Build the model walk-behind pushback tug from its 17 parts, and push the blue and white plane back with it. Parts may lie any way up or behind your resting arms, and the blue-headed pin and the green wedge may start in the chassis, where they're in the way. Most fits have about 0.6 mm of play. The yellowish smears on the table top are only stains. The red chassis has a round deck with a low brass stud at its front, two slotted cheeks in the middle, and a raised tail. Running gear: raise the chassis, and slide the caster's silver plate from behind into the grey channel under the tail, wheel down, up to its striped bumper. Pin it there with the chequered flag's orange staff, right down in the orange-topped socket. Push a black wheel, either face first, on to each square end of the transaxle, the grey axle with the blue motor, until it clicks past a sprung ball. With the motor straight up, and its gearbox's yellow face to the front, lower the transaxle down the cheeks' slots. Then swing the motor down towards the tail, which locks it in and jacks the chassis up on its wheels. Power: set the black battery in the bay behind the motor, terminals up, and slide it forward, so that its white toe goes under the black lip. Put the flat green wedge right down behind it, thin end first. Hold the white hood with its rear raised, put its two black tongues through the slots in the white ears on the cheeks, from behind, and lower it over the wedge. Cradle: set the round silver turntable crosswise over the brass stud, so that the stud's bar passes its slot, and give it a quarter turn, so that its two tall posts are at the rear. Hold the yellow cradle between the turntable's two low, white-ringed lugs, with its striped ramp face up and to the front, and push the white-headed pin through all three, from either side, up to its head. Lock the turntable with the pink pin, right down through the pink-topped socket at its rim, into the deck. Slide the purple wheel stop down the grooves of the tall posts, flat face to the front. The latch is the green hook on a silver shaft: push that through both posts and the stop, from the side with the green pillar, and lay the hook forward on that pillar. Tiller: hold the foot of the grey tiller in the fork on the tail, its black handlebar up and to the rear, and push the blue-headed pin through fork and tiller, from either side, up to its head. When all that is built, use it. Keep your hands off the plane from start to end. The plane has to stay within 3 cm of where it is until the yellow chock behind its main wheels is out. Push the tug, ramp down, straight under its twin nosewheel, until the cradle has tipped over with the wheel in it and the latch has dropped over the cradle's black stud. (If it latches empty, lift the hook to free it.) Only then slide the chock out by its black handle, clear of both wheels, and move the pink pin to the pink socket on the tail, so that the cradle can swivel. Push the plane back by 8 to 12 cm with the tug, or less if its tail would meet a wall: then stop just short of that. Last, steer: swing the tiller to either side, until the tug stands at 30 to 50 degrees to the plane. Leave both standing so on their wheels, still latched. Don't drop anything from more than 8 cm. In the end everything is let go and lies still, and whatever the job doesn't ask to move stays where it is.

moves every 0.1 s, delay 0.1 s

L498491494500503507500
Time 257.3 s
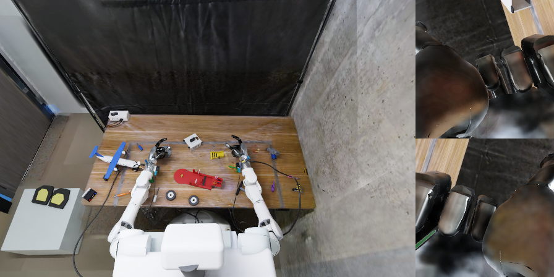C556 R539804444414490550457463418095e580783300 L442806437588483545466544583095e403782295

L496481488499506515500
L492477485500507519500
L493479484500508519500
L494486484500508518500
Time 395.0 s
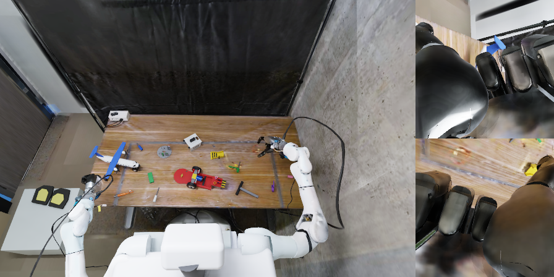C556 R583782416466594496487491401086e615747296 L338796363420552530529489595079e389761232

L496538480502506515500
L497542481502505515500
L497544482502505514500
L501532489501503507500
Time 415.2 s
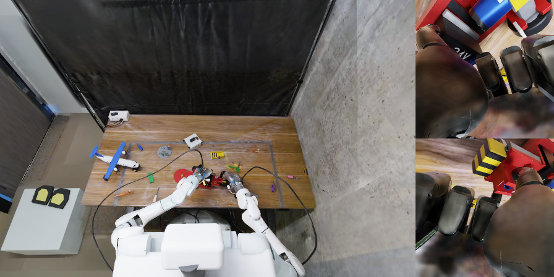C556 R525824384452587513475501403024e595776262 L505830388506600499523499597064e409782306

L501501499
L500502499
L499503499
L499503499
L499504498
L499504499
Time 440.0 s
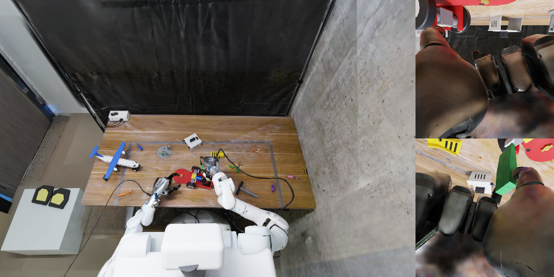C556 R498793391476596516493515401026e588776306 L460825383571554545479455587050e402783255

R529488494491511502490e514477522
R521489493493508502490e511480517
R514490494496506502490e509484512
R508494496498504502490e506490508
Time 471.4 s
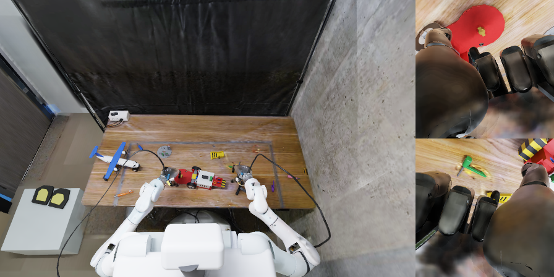C556 R543805383476597506476500403047e608764273 L460819380518598497500503600035e393779270

L462504492499496510500
L476502494499498507500
L476502494499498506500
L469503493500497508500
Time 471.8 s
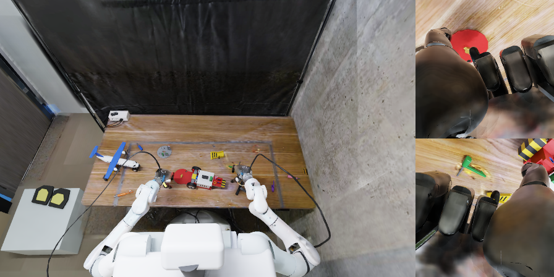C556 R543805383476597506476500403047e608764273 L449821378508600496496504600035e388775268

L461504491499496510500
L477503492499498506500
L476502494499498506500
L469503493499497508500
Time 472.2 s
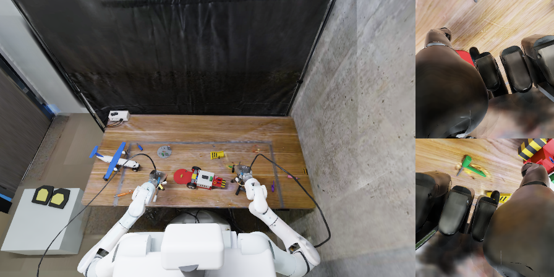C556 R543805383476597506476500403047e608764273 L438822375498600496492504600035e384771265

L461504491499496510500
L476503493499498506500
L477503493499498506500
L469503492499497508500
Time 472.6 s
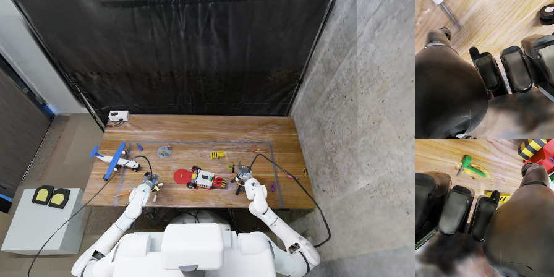C556 R543805383476597506476500403047e608764273 L427823372488599494488504599035e381768262

L463504491499496510500
L476503493499498506500
L476504493499498506500
L468504492499497508500
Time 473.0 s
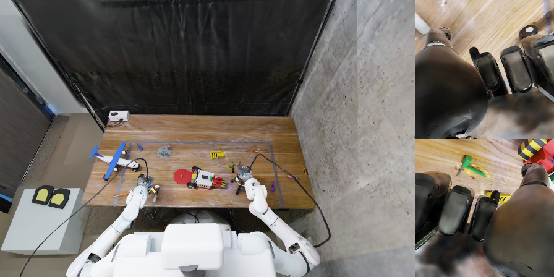C556 R543805383476597506476500403047e608764273 L416824369478597493484504599035e379764259

L462505491499496509500
L475503493499497506500
L475503493499498506500
L470503492499497508500
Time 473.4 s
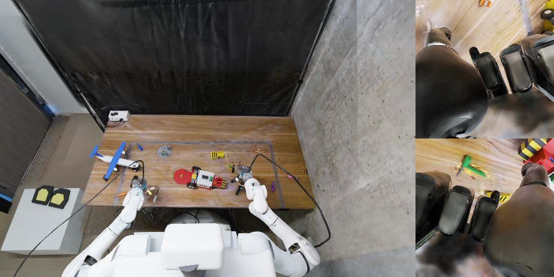C556 R543805383476597506476500403047e608764273 L405826367469595491480503598035e377761256

L467504492499497509500
L477504493499498506500
L480503494499498505500
L482502496499498504500
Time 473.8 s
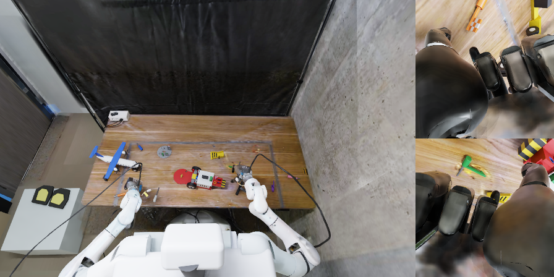C556 R543805383476597506476500403047e608764273 L395827364460591489477502597035e376758254

L484502496499498504500
L486501497500499504500
L489501497500499503500
L490501497
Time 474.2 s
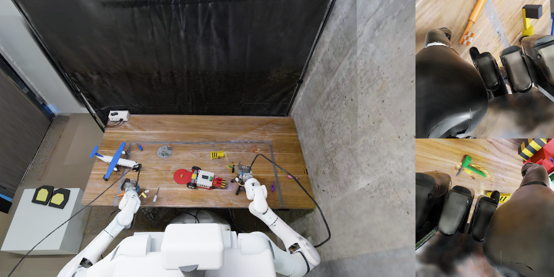C556 R543805383476597506476500403047e608764273 L389828363456589487475501597035e375757254

L491500498500499502500e496494502
L491500498499499502500e496494503
L492501498499499502500
L493501498
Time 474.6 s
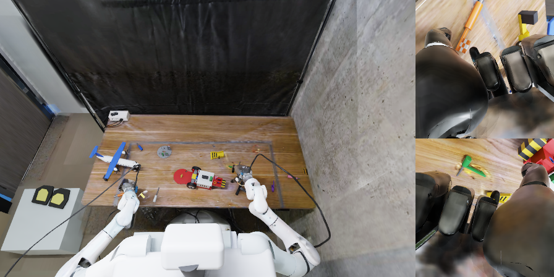C556 R543805383476597506476500403047e608764273 L386828362454588486474501596035e375755253

L496500499
L498499500
hold
hold
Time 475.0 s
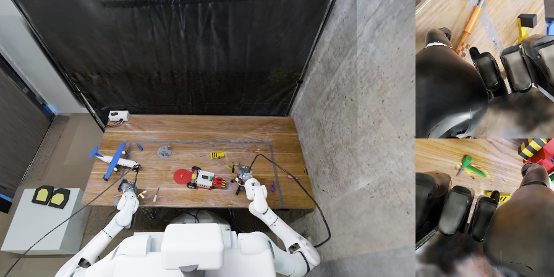C556 R543805383476597506476500403047e608764273 L385828361454587486473502596035e374755253

L487507505500500501490
L476515510501501502490
L479512508
L482510507
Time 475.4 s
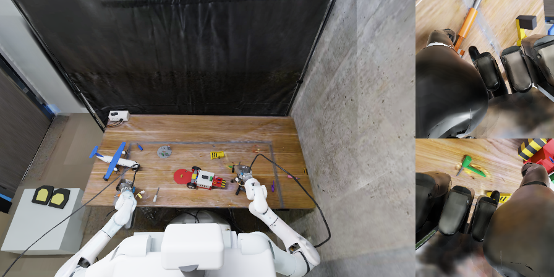C556 R543805383476597506476500403047e608764273 L380832363452587487474501597027e374755254

L483510508
L481511508
L488506505
L492506503
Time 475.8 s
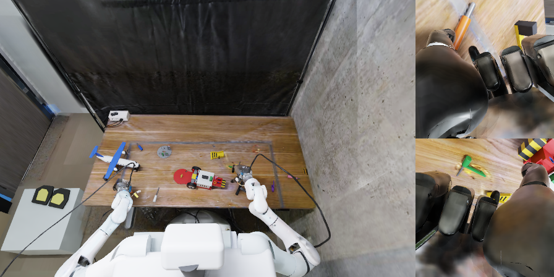C556 R543805383476597506476500403047e608764273 L373836366452587487474500597027e374755255

L494508501
L494510500
L496507499
L497506499
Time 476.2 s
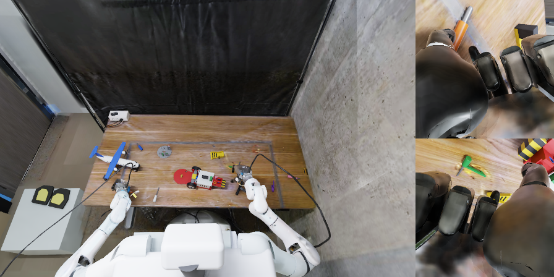C556 R543805383476597506476500403047e608764273 L371838366452587487474500597027e374755255

L497507499
L497508498
L497508498
L498506499
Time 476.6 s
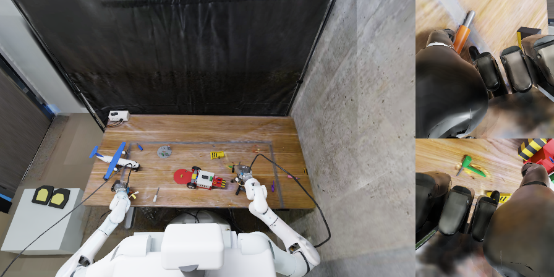C556 R543805383476597506476500403047e608764273 L369841366452587487474500597027e375756255

L500503500
hold
hold
hold
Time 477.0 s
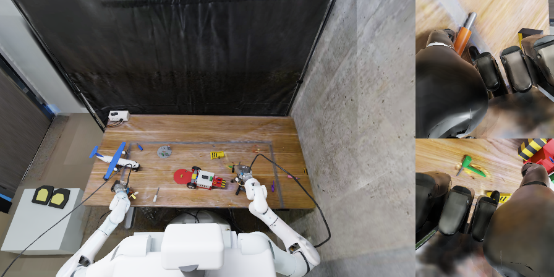C556 R543805383476597506476500403047e608764273 L369842366452587487474500597027e375756255

L501501499500501500473
L500501500500501500473
L500501499500500500494
L500500499500500500495
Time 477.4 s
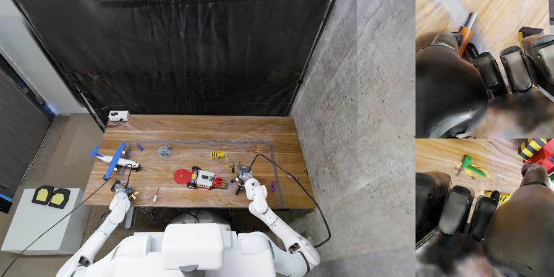C556 R543805383476597506476500403047e608764273 L369842366452587488475500597008e375756255

L500500499500500500495
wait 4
R492512498
R486522495500499500500
R483526493
R487521495
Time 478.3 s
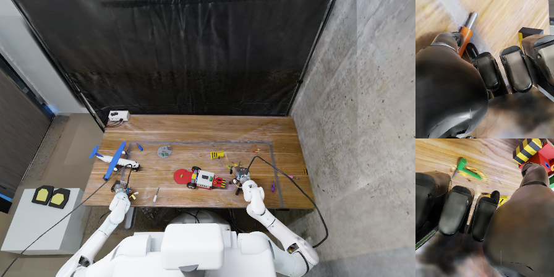C556 R540810382476597507477501403047e607765273 L369842366452587488475500597008e375756254

R492512498
R496511500
R498511502
R497512500
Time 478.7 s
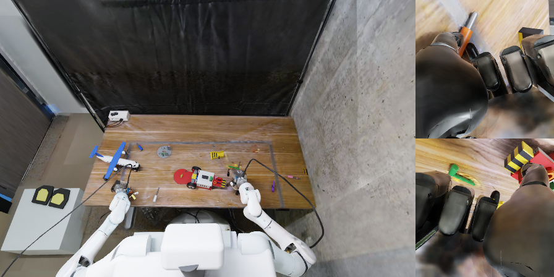C556 R537815381476597506477501403048e606767272 L369842366452587488475500597008e375756254

R497510500
R498509501
R499508501
R499508501
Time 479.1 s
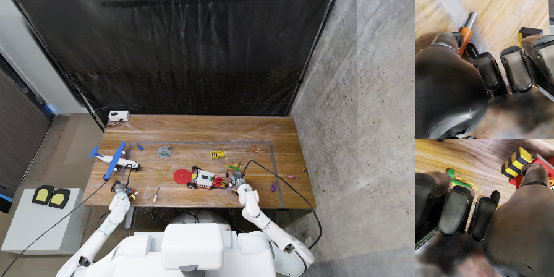C556 R536819381476597506477500403048e604769272 L369842366452587488475500597008e375756254

R498508501
R499505501
R500502501
hold
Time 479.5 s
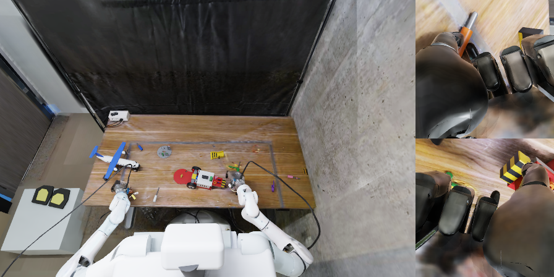C556 R535821381476597506477500403048e604769272 L369842366452587488475500597008e375756254

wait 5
L500488500
L500476500
L503463503503498499495
L507458502505496497495
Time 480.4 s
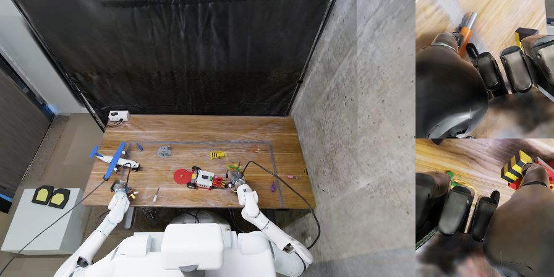C556 R535821382476597506477500403048e604769272 L370837365452587487474501597008e374754253

L515457501508493494495
L519458500510491492495
L522459499511491491495
L522458499511490492495
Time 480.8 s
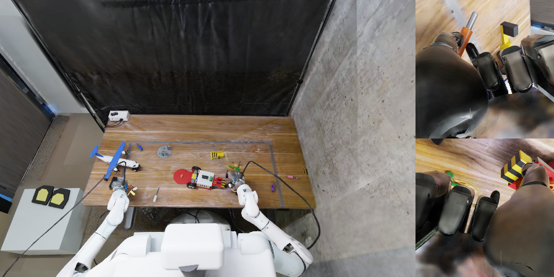C556 R535821382476597506477500403048e604769272 L376821365461592492464493593008e376754248

L522458499511490492495
L524458500511491491495
L515474501507495494495
L506488503503498498495
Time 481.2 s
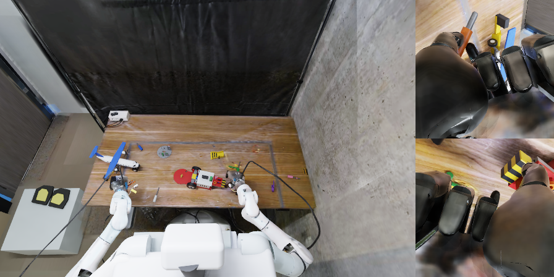C556 R535821382476597506477500403048e604769272 L384807364471596500452486587008e379757244

L500497502
L500497502
L500498502
L499498502
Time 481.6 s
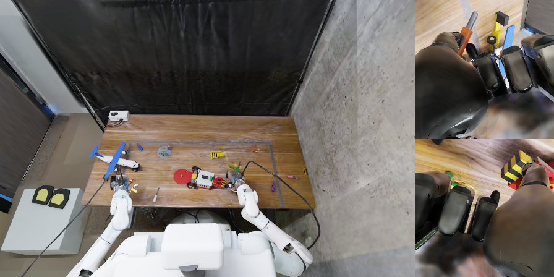C556 R535821382476597506477500403048e604769272 L385805364472596501451485586008e380758244

L499498501
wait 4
L518486502502501495495
L536472504504501491495
L540470506506501490495
L538477506505502490495
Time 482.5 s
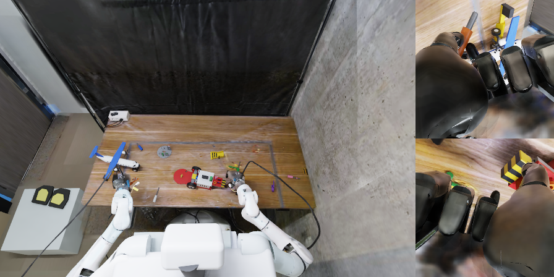C556 R535821382476597506477500403048e604769272 L393799365479598504450486585007e380759246

L536484503504502491495
L522490502503501495495
L525493502502501494495e497501511
L531492502502501492495e497502515
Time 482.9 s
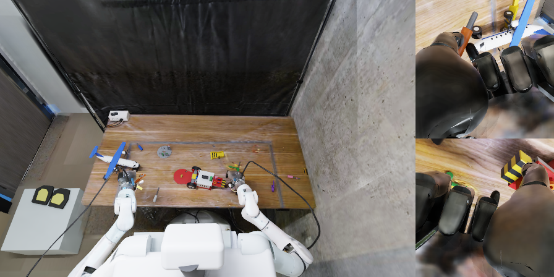C556 R535821382476597506477500403048e604769272 L404793367489599510450486585007e381762249

L538489504504502491495
L525493502503501494495
L526496502502501493495
L532495502502501492495e502508516
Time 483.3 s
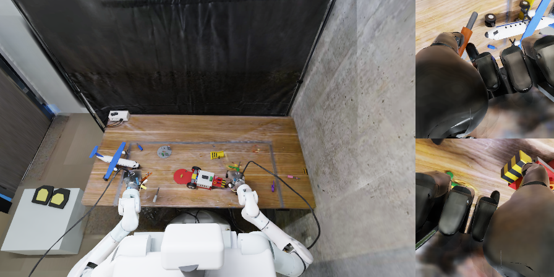C556 R535821382476597506477500403048e604769272 L415789368499599515449487585007e381764254

L540493503504502490496e504510519
L527496502502502494496
L527498501502502494496
L533497503503502492496
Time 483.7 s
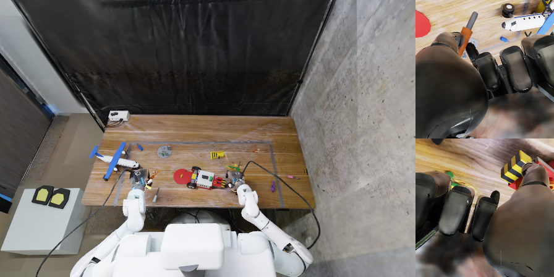C556 R535821382476597506477500403048e604769272 L426787369509598519449488585007e382768259

L541497503504502490496
L527498502502501493496
L529500501501502493496
L533499502503502492496
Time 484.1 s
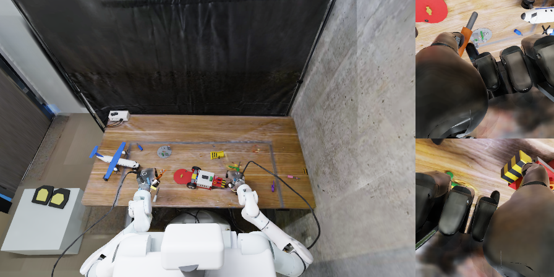C556 R535821382476597506477500403048e604769272 L437785371518595523449489585007e388775262

L541500502503502490496
L527502500501501493496
L528503501502501493496
L532502503503501492496
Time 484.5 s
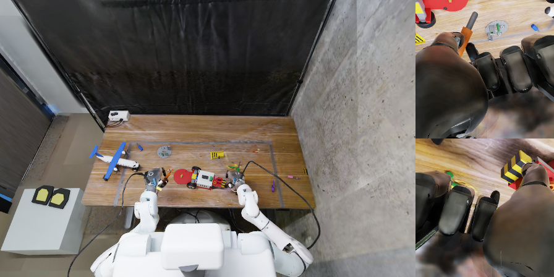C556 R535821382476597506477500403048e604769272 L448784372528592528449490585007e396781263

L541505501503502490496
L526504501502502493496e521510492
L527506500501502493496e521509490
L531505501502501492496
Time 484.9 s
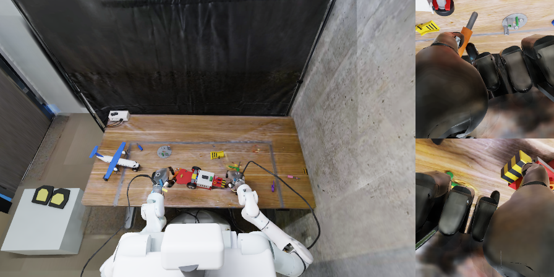C556 R535821382476597506477500403048e604769272 L460785374538587532449491586007e404785261

L540507500502502491496
L527507499501501494496
L526508500501501494496
L532508502503501492496
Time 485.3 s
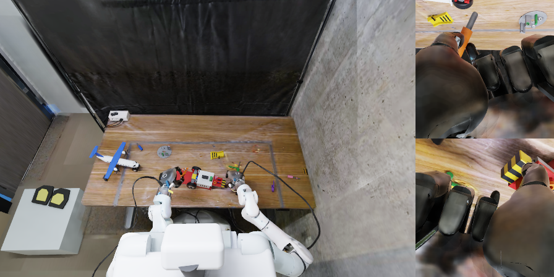C556 R535821382476597506477500403048e604769272 L471786375546581535449492586007e412788259

L539511500503502491496
L525508498501502494496
L525509499501502494496
L531509502503501493496
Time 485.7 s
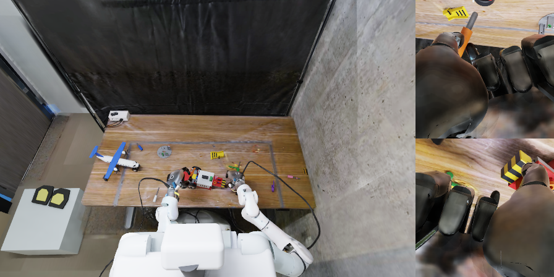C556 R535821382476597506477500403048e604769272 L482788376555574538450493586007e417789256

L538514501502501492496
L526510499501501495496
L525511499501501494496
L531512501503502492496
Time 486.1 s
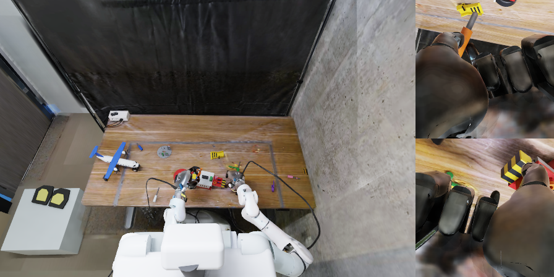C556 R535821382476597506477500403048e604769272 L493791378562567541450494586007e423790254

L536518500503502492496
L534520501503501492496
L534523501502501492496
L529523501501501494496
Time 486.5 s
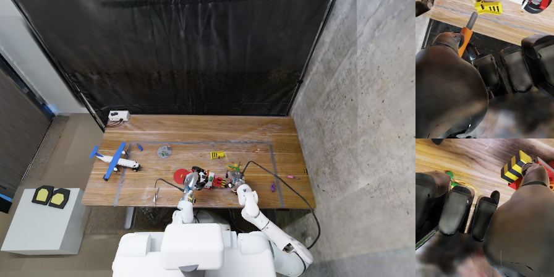C556 R535821382476597506477500403048e604769272 L506796379570557543450495587007e428790251

L523523501501501495496
L520520500502501496496
L515519501501501497496
L512515501501501497496
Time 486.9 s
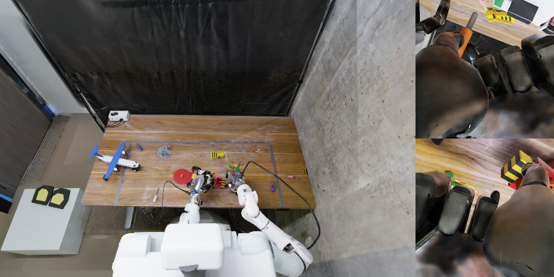C556 R535821382476597506477500403048e604769272 L514804380574551544451496587007e433790251

L507512501
L503511501
L502510501
L501508501
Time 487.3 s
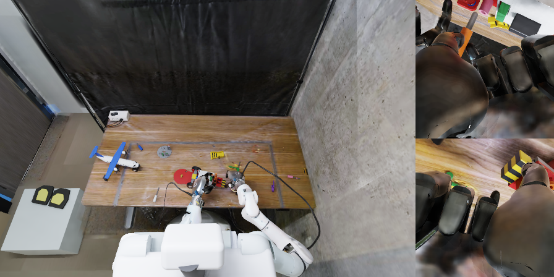C556 R535821382476597506477500403048e604769272 L516809380575549544451496587007e433790252

L502507500
L502507500
L502507500
L501505500
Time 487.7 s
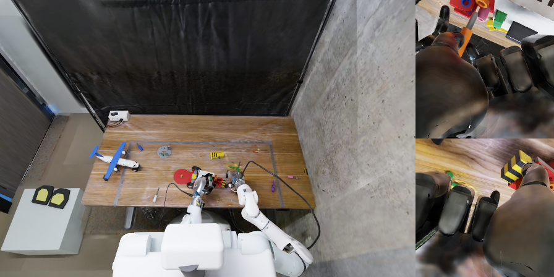C556 R535821382476597506477500403048e604769272 L517812380575549544451496587007e433790252

hold
hold
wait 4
R498508501
R496514502
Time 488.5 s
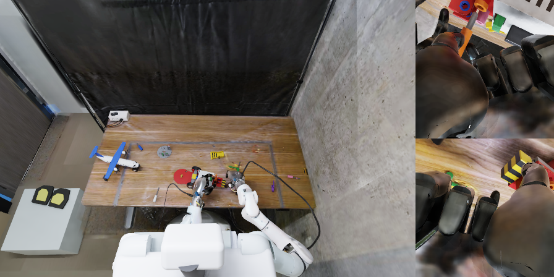C556 R535822382476597506477501403048e603770272 L517813380575549544451496587006e434790252

R495516501
R496513501
R497510500
R498509500
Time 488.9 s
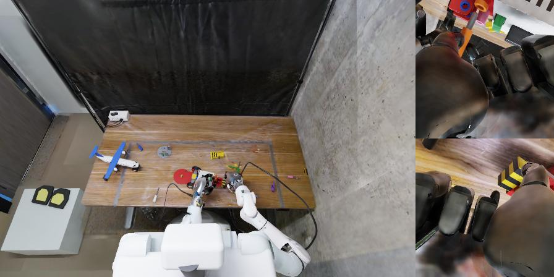C556 R534827382476597506477500403048e602772272 L517813380575549544451496587006e434790252

R498506500
R499505500
R498506501
R498508500
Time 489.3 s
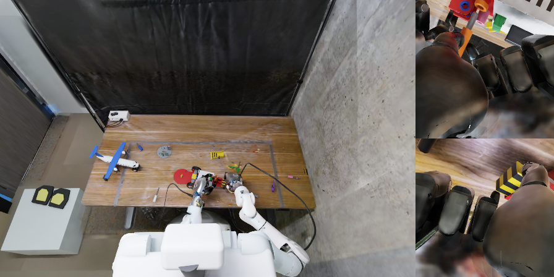C556 R533829382476597506477500403048e601773272 L517813380575549544451497587006e434790252

R498507500
R499504500
hold
hold
